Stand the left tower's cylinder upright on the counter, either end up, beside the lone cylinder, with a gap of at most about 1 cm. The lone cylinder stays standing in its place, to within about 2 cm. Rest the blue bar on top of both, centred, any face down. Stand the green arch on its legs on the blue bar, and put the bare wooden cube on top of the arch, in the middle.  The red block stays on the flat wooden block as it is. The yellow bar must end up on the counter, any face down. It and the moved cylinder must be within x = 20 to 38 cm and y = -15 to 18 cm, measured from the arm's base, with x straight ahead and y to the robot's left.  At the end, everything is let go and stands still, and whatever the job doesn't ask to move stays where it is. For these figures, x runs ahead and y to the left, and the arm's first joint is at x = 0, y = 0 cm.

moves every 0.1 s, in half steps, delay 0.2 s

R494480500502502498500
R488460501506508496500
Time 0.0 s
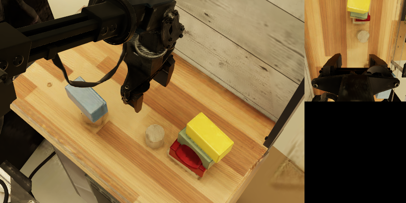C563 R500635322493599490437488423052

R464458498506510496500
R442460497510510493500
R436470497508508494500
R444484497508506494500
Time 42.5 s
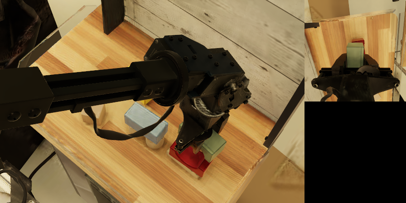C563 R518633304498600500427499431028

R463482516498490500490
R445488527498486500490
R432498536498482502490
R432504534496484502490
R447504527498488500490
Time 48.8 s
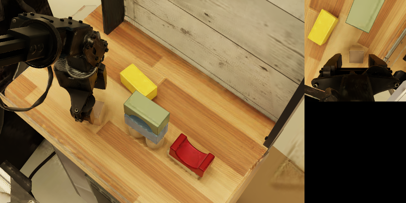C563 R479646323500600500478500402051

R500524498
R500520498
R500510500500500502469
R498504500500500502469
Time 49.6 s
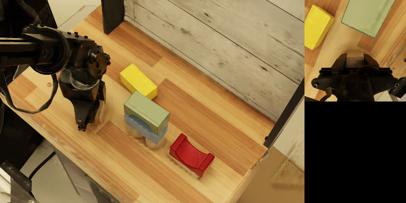C563 R479651323499600499478499402029

R502490506502500500490
R505482512506502498490
R505452510
R502424506
R502412504
R507412510
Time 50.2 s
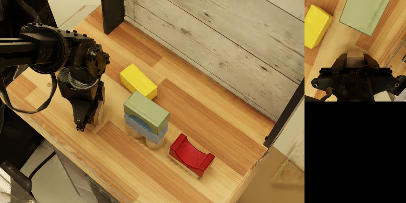C563 R478646321498600497479496402029

R504444508
R504474508
R504490504
R504490504
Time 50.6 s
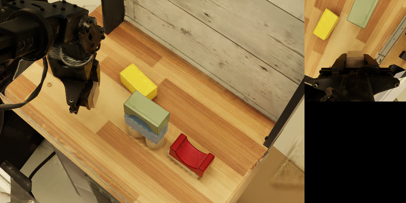C563 R478636323498600499479499402029

R504492502
R504492502
R502494502
R502494502
hold
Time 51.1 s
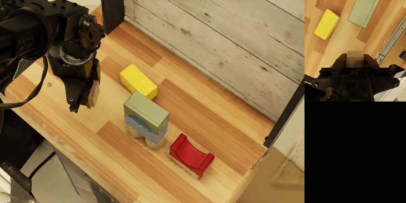C563 R478635323498600499479499402029

hold
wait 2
R506482496498508500490
R512464493498516500490
R535458486500524500490
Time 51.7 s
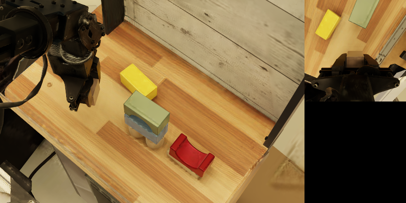C563 R478634323498600498477498403029

R557462477500532500490
R555472477500528500490
R553484477500526500490
R553492475498526500490
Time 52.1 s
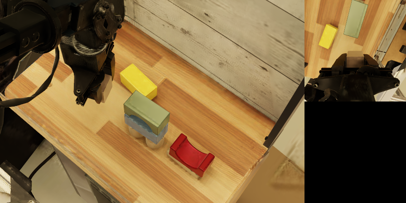C563 R486626320498600498461497408029

R553494475498524500490
R539498482498518500490
R529508486498514500490
R523516489500512500490
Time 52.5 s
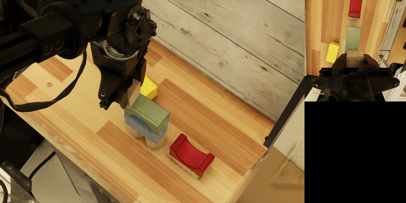C563 R495623316499600500448499415029

R519518489500510500490
R518518491498510502490
R514516493498508502490
R508518496
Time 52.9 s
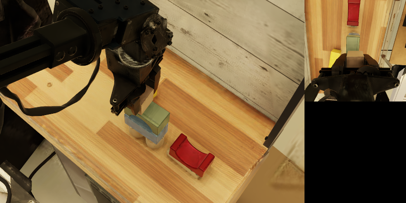C563 R498625314498600499443498418029

R504518500
R502524500
R502522500
R502514498
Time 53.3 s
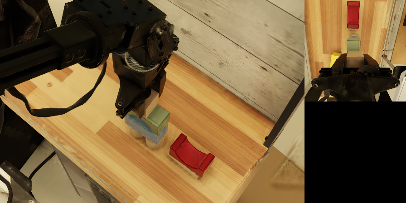C563 R499626315499600500442499419029

R502510498
R500510498
R500508498
R500510498
R500508498
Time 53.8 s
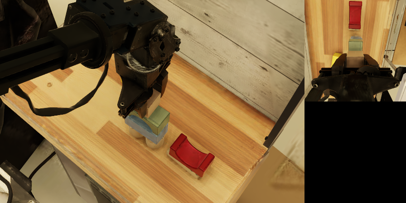C563 R500627315499600500442499419029

R500504498
hold
hold
hold
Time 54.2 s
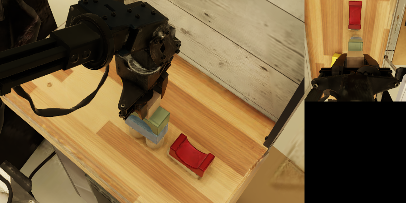C563 R499628315499600499441499419029

hold
R500502498500500500514
R502500500500500500513
R500500500500500500509
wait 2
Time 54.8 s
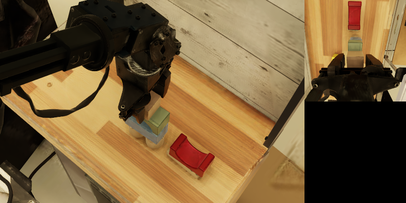C563 R500628315499600499441499419040

hold
R502468504502498498512
R504436506504498496512
R504424504504500496507
R506422506504500496500
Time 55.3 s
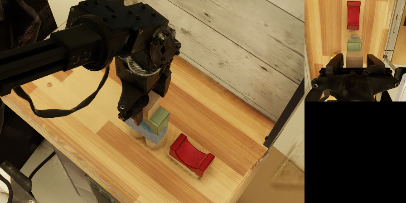C563 R499626314497600497441496419050

R502452502
R502478502
R502492500
R502492500
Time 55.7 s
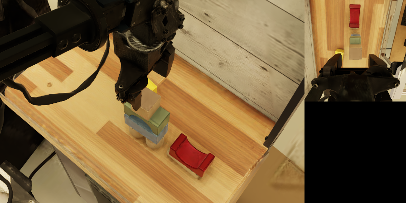C563 R499617315498600499441498419051

R502492500
R502490500
R500492500
R500496500
hold
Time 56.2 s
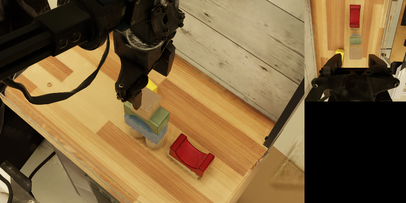C563 R500616315498600499441498419051

hold
hold
hold
hold
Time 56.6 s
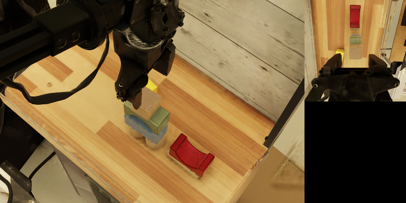C563 R500616315498600499441498419051

hold
hold
hold
hold
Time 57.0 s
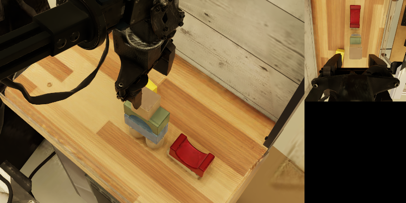C563 R500616315498600499441498419051

hold
hold
hold
hold
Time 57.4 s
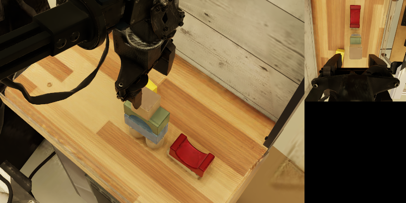C563 R500616315498600499441498419051

done
